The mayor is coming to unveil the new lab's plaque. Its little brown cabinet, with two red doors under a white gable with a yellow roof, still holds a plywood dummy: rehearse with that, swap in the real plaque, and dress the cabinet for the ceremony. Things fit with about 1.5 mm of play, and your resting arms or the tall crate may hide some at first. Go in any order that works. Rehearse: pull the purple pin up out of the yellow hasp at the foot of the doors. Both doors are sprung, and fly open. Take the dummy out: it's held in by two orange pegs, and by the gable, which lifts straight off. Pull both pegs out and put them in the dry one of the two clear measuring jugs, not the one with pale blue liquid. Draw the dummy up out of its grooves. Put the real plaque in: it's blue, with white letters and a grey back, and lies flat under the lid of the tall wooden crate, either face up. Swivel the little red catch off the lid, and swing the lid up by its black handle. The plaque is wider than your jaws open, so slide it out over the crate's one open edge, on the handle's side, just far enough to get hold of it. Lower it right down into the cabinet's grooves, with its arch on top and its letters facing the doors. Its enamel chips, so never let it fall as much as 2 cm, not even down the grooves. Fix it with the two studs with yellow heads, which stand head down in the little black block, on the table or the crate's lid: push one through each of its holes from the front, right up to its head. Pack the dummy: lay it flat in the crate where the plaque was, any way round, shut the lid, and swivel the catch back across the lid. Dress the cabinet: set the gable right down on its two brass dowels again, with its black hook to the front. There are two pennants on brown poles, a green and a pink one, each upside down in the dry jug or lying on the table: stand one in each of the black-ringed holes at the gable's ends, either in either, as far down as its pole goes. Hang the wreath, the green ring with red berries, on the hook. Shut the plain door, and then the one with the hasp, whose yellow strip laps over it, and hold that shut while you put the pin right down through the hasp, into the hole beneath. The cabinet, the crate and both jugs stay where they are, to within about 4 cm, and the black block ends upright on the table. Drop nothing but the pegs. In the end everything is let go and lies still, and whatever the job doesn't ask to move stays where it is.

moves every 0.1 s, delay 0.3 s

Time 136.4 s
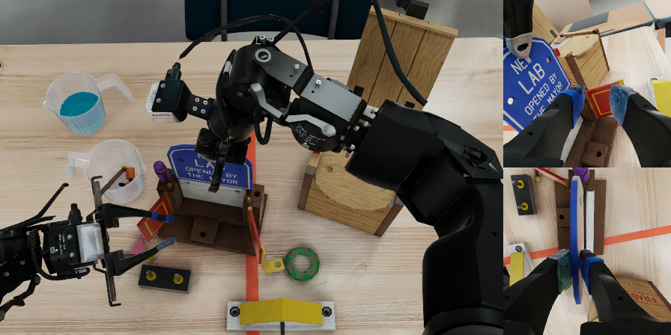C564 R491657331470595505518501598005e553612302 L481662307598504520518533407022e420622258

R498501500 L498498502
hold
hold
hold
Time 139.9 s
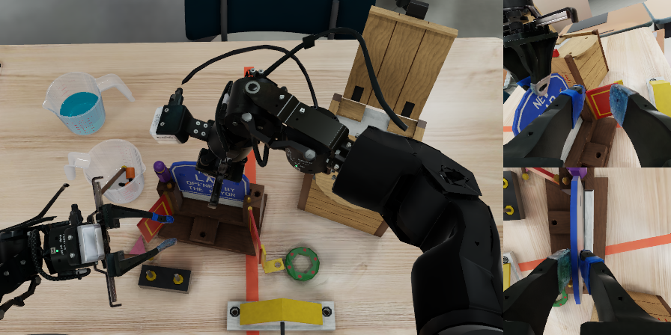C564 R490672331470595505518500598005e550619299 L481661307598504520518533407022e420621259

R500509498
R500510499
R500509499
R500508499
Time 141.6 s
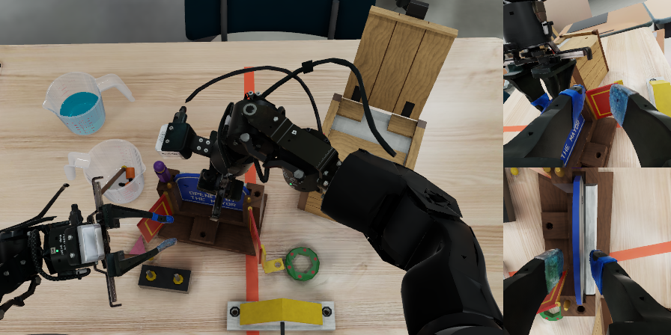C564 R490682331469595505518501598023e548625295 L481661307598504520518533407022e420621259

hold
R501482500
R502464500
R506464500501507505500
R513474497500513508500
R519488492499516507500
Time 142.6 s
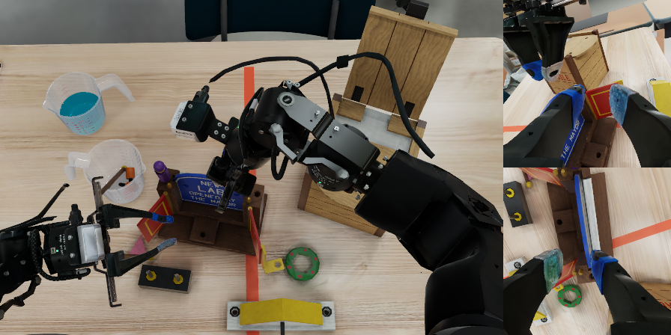C564 R495668328463592510535504594023e558625293 L481661307598504520518533407022e420621259

R516503492503517503500
R516502493504517504477
R517503494505518503477
R516503494505518502491
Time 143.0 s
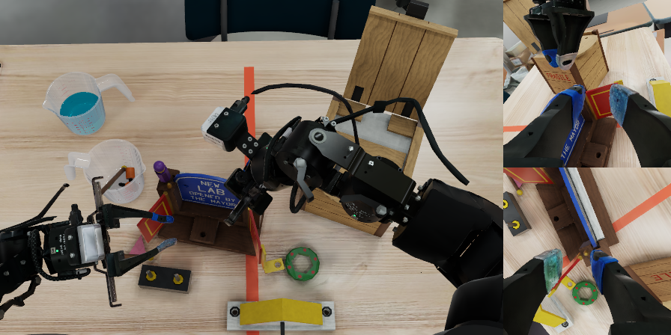C564 R501669325462589523558503582023e567627286 L481661307598504520518533407022e420621259

R515503493504517503500
R516504494504517503500
R517505495505518502500
R517505495505518501500e500513475
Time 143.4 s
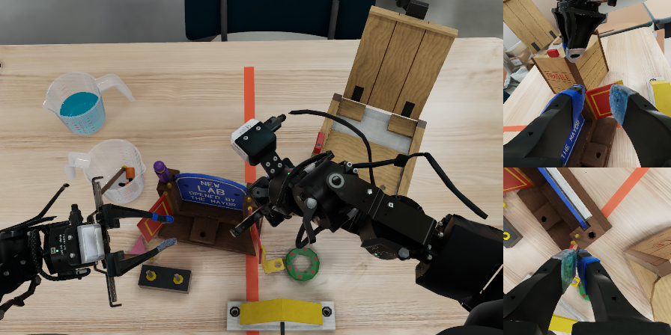C564 R508670323466586538577502564000e573630278 L481661307598504520518533407022e420621259

R517505494505518501500e497515472
R515506493504518502500
R513505493504517502500
R514504495506517502500
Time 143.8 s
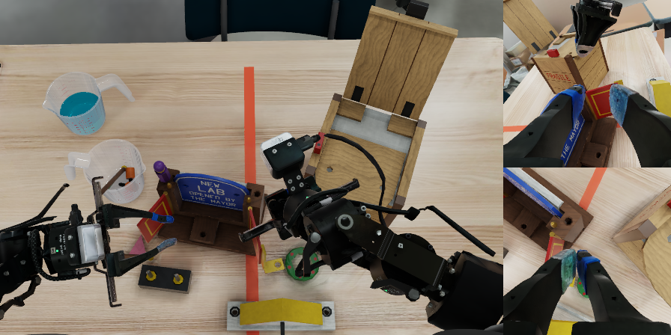C564 R515672321476582552591499542000e575633269 L481661307598504520518533407022e420621259

R514506493505518502500
R516507493505518501500
R516506495506518501500
R517507495506518501500
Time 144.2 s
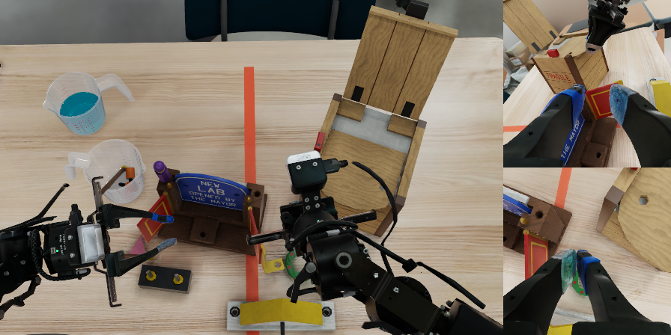C564 R522675319490577562598499518000e571639256 L481661307598504520518533407022e420621259

R517508494506518501500
R517507495506516499500e467501469
R514506496505513499500
R511505497504510499500
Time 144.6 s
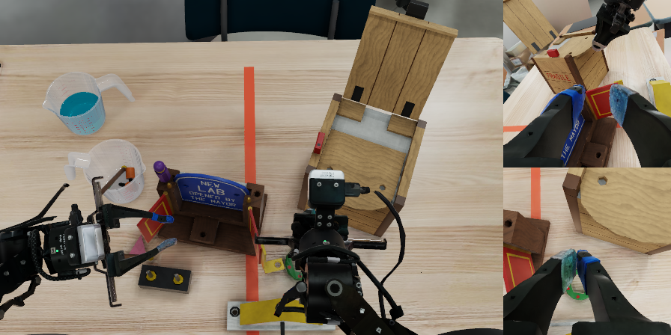C564 R528676318505571571600500493000e561644241 L481661307598504520518533407022e420621259

R507504498503506499500e481498488
R506503499503505499500e480498489
R506502500503505499500
R507501500504505498500
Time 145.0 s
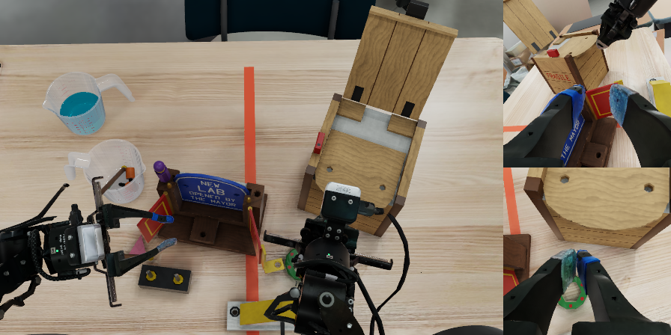C564 R533677317518565574597500476000e551643232 L481661307598504520518533407022e420621259

R508501500505505498500e483496492
R508502498504506499500e480496491
R504503498502504499500
R501502500
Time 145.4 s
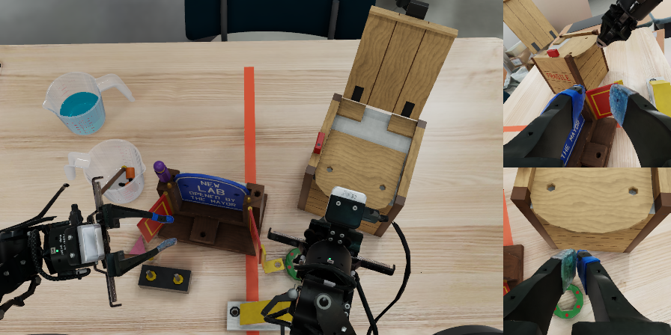C564 R536677318524560576595500470000e546643229 L481661307598504520518533407022e420621259

hold
hold
hold
R504499507
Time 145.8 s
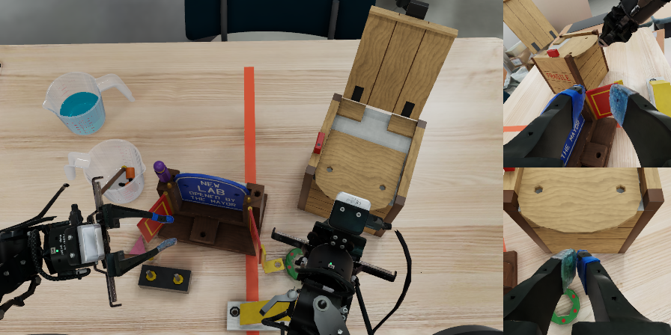C564 R538678317528558577594500465000e542642227 L481661307598504520518533407022e420621259

R506499514
R507499518
R507500517
R506500514
R506499512
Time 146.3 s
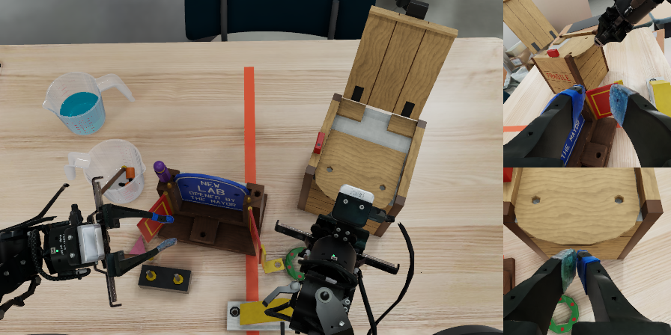C564 R539678321529557577594500465000e542643229 L481661307598504520518533407022e420621259

R505500511
R505500511
R503500506
R501501501
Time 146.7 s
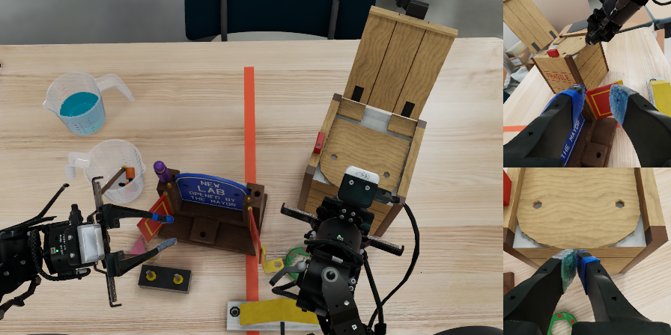C564 R541677326529557577594500465000e542645234 L481661307598504520518533407022e420621259

R500490498
R499478495
R499480498
R499493499
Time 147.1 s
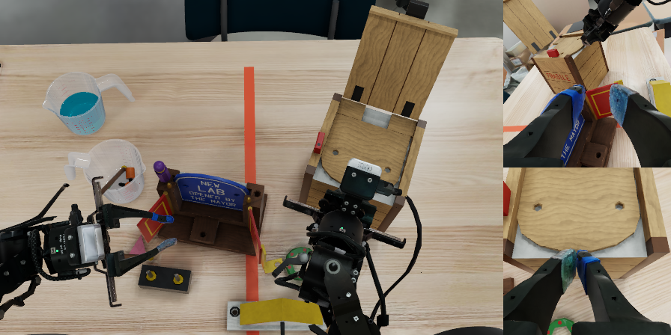C564 R542676328529558576593500464000e542645236 L481661307598504520518533407022e420621259

hold
hold
hold
hold
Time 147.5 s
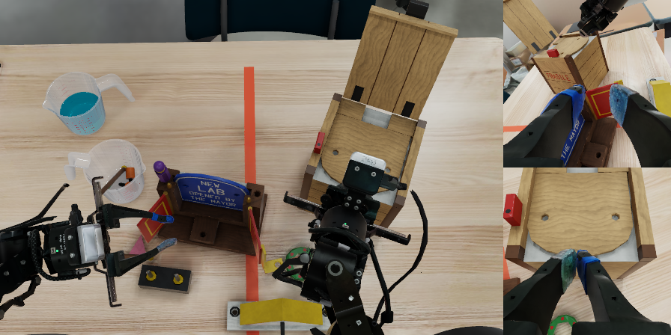C564 R542671327528557577594500465000e543645236 L481661307598504520518533407022e420621259

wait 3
R507493511499499501500
R514485522
R517478527
R516475531501499501500
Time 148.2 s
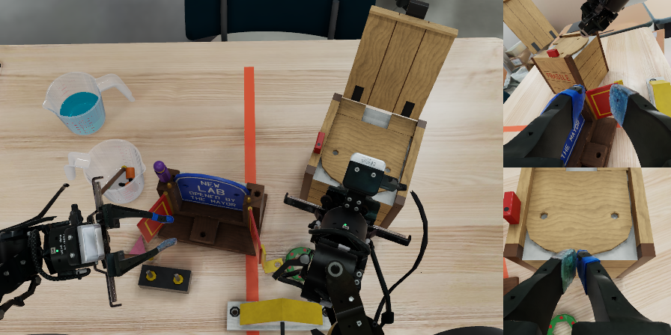C564 R542672327528559576594500465000e543646237 L481661307598504520518533407022e420621259

R517470538499499502500
R519463544501500500540
R515465543500500500540
R514466542499500500532
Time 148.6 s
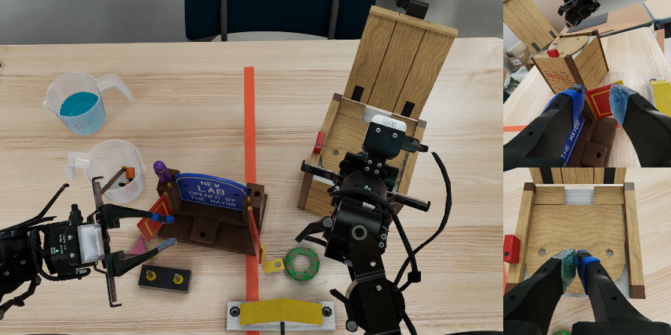C564 R548663338526560575594501466000e546647248 L481661307598504520518533407022e420621259

R514465542500500500513
R514466542
R514467542
R514470538
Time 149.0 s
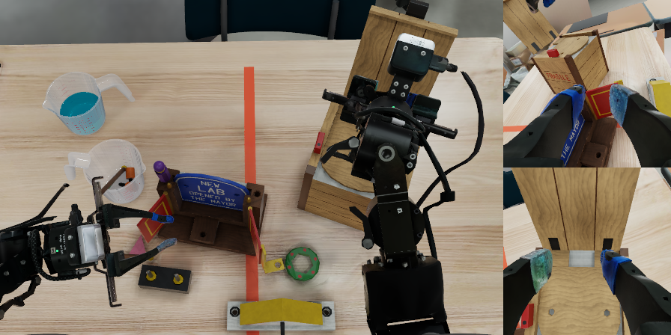C564 R553649356526560576594501467042e548644270 L481661307598504520518533407022e420621259

R514474534499501499500
R508487519
R503497506e506493505
R500503501e506499500
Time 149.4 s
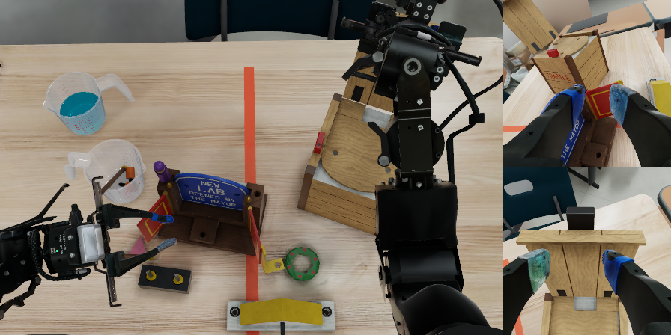C564 R558636372527560576594501466044e550634286 L481661307598504520518533407022e420621259

hold
hold
hold
hold
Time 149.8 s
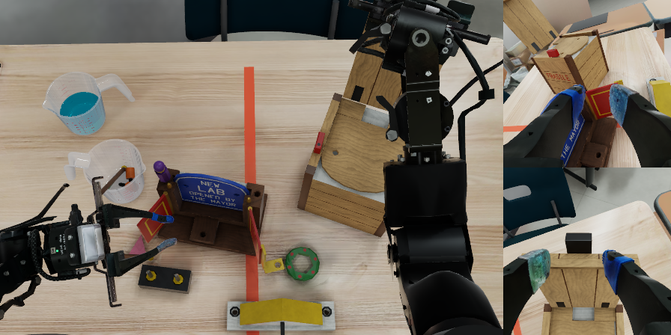C564 R560633375527560575594500466044e551630290 L481661307598504520518533407022e420621259

hold
R502504505
R504508510
R505511513
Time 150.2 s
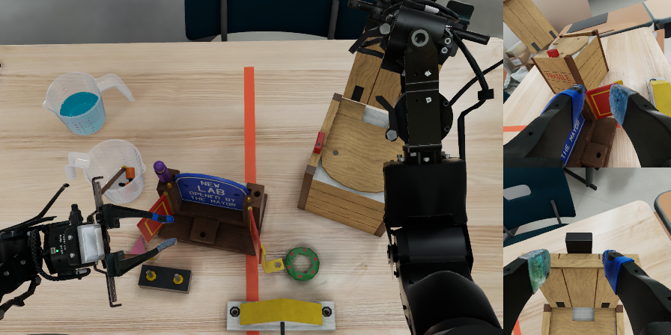C564 R560634375527560575594500466044e551630291 L481661307598504520518533407022e420621259

R506510513
R503506507
R500502502
R499499501500499501478
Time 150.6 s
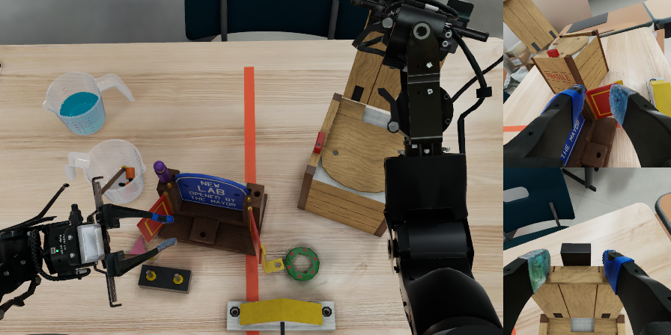C564 R562637379528560575594500465044e551629291 L481661307598504520518533407022e420621259

R498499501501499501478
R499499501501500501488
hold
hold
